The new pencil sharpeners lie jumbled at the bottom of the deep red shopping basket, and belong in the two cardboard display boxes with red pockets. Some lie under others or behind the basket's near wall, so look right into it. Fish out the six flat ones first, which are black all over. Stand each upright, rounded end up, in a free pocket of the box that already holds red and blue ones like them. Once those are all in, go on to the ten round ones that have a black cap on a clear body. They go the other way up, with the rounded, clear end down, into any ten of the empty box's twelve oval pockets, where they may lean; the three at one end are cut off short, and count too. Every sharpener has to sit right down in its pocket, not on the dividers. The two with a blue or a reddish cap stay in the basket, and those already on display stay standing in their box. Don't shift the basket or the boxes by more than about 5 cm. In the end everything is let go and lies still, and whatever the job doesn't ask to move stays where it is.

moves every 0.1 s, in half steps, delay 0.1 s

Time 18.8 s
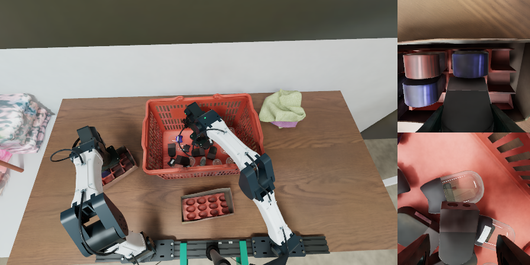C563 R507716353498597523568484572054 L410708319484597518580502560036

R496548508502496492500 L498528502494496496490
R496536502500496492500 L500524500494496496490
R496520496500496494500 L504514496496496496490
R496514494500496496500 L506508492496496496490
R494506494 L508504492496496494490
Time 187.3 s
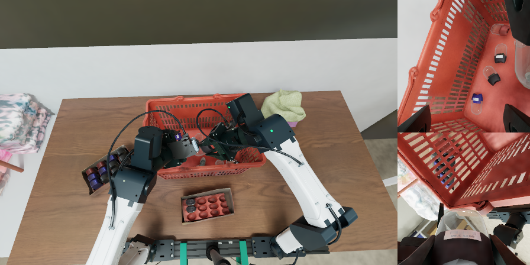C563 R505652310430571501559558444040 L488653322544557569539557428060

R502570376522466455500 L491470478502536466500
R503588388526462453500 L507474482503530478500
R503594398530458453500 L511484486503520486500
R500604414532456453500 L508490492500512494500
R495612428536456456500 L500494498500506496500
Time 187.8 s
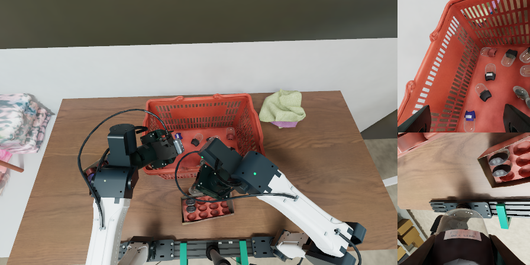C563 R502666281453588493586544473040 L485649319562549561537551422060

R490624448536456460500 L496494502
R488632459534458460500 L494496502
R491634478526466463500 L494496502
R495636486522472467500 L496496502
R504610496515484475500 L498496502
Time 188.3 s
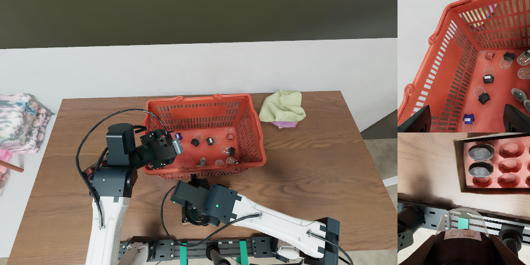C563 R497688269475597499597525507040 L485648319564548560536550421060

R510586498511490482500
R512552503507496488500
R512534501504498492500
R510524498504498492500
R510524498504498492500
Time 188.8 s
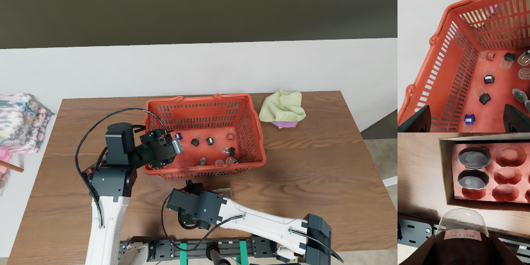C563 R497699269481598502597519513040 L485648319564548560536550422060

R510522498502498494500
R510522496502498494500
R508518496
R502510498
R500506500
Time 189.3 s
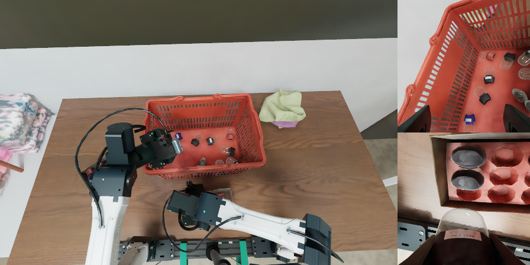C563 R498701268483599503598516514040 L485648319564548560536550422060

hold
hold
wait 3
R496520500498498494500
R494540500496496490500
R492554500495496486500
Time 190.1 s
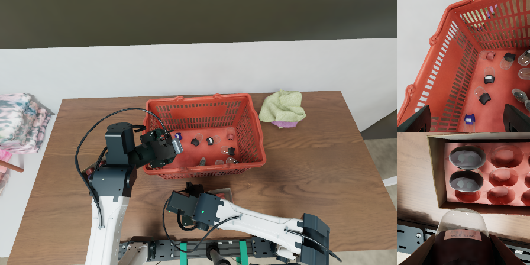C563 R498703269485599503598514514040 L485648319564548560536550422060

R494556500495498486500
R496550498495498488500
R496544498494498490500
R498534498496500492500
R498528498496500494500
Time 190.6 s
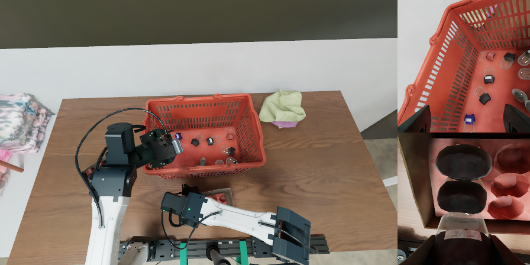C563 R497715269495600500599505515040 L485648319564548560536550422060

R498524498
R498524498496500496500
R500526498496500494500
R498526498496500494500
R498518500
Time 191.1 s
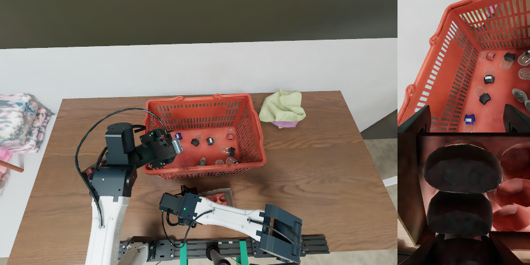C563 R497721269500600498599501515040 L485648319564548560536550422060

R496512500
R498504500
hold
hold
hold
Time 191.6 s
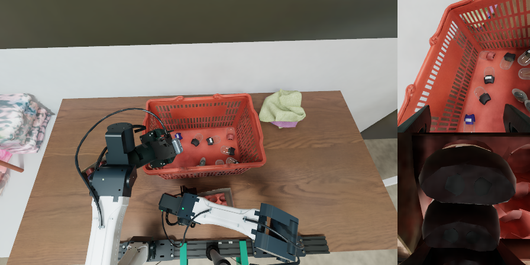C563 R497723269500600498599500515040 L485648319564548560536550422060

hold
R500502498498500498514
R500502498498500498505
hold
R498496498
R498496500
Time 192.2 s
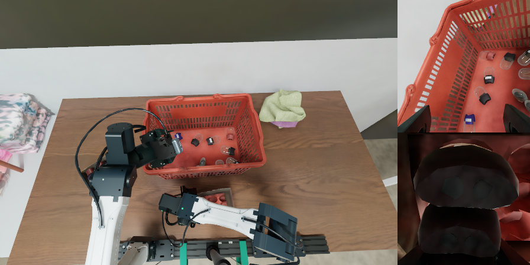C563 R497724269501600498599499515045 L485648319564548560536550422060

R496496500
R496496500
R496496500
R496496502
R496472502
R496448502
R494420500
R490400500502500506500
R494368498507500514500
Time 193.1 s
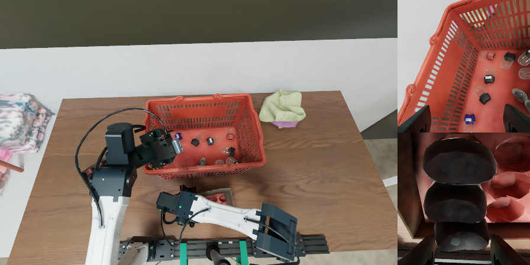C563 R498717268506600496599495516045 L485648319564548560536550422060

R498342496511500523500
R512330511519500531500
R521330531524500535500
R533346560530502535500
R540356580534504534500
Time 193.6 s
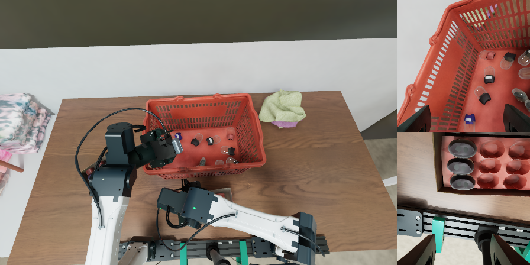C563 R499688268493600502598507517045 L485648319564548560536550422060

R547370606535510528500
R547378616535514524500
R542400632529516517500
R540416638526518511500
R529450650516518505500
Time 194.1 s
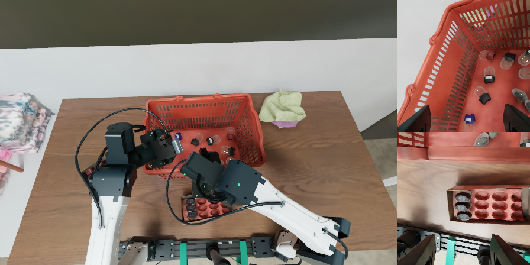C563 R507663290476595521597523510045 L485648319564548560536550422060

R519488653508518496500
R511538643494516492500
R506568628484514493500
R504598596472516495500
R501616574464516496500
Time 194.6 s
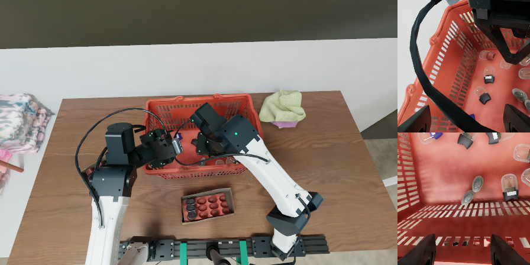C563 R510667321482595523598520494045 L485648319564548560536550422060

R498616542462518496500
R497610524464520496500
R498600508466520496500
R500596502468522497500
R504602498472522495500
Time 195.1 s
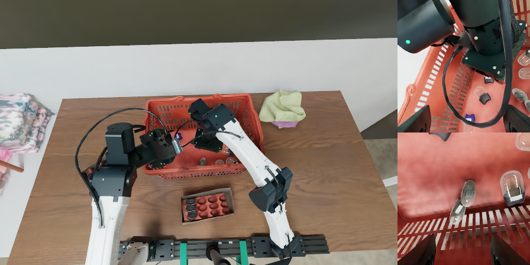C563 R509692329489599500597511480045 L485648319564548560536550422060

R504608496474520495500
R506594494480516495500
R508578496486512497500
R510548498492510498500
R510526498494508498500
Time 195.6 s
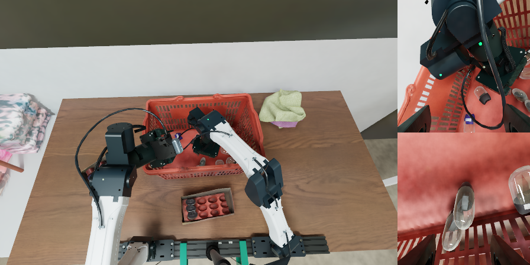C563 R509708328491599490596506473045 L485648319564548560536550422060

R510514500496508498500
R508514500498508498500
R508514500498506498500
R510514500498506498500
R508508500
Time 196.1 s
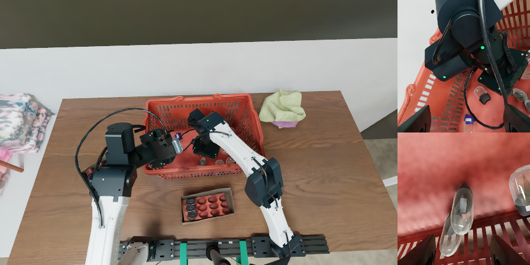C563 R509710328491599490596505472045 L485648319564548560536550422060

R506502502
hold
hold
hold
R492502502498502504500
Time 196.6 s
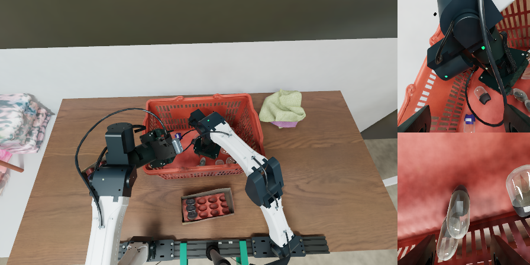C563 R510711328492599489595505470045 L485648319564548560536550422060

R484506501498504508500
R484522497492502508500
R486538491486500503500
R493560486480500499500
R493570484478498497500
R495558486482498497500
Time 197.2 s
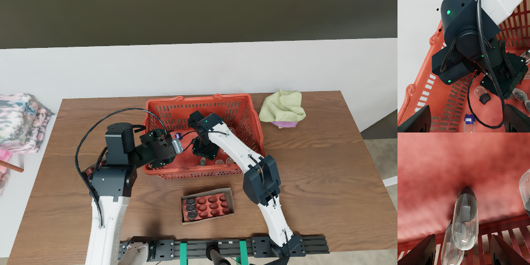C563 R508718327490598482595504468045 L485648319564548560536550422060

R497544488488498499500
R496522494494498500500
R496512496
R498508496
R498508496
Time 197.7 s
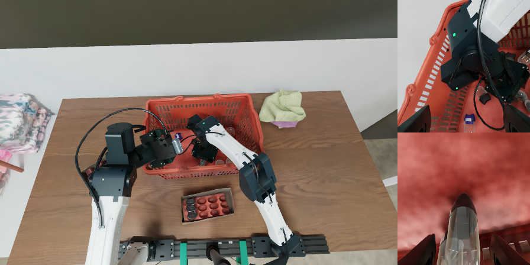C563 R508722326491597478595502467045 L485648319564548560536550422060

R498506496
R498508496
R498506498496498500495
R498504498498498502495
R496500502500498502490
R496492502502498502490
R498492502502498502490
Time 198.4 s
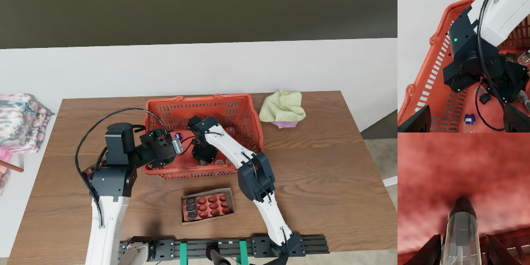C563 R508724325491597476595501468034 L485648319564548560536550422060

R498494504502500502490
R498494504502500502490
R498494504502500502490
R498494504502500502495
R498494504502500500495
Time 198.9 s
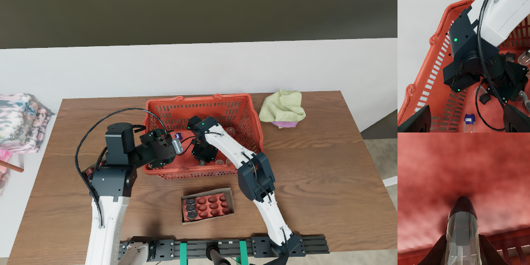C563 R507724325491597476595501468024 L485648319564548560536550422060

R498494502502500500495
R500496502502500500505
hold
hold
hold
R504472504500500502500 L507500486508516500528
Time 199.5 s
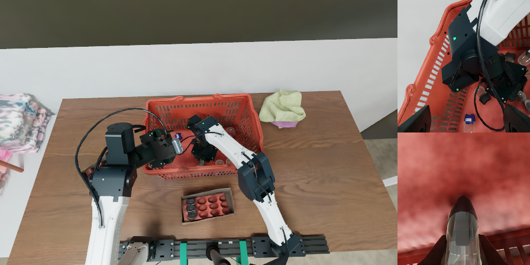C563 R507723326490597477595502468024 L485648319564548560536550422060

R508442508498498504500 L515500473516532503528
R511400515499488522500 L528500449530554499514
R511378521502478540500 L543500430542572496500
R516368509505466560500 L552502416555582489500
R512348503512458579500 L558496409565586481500
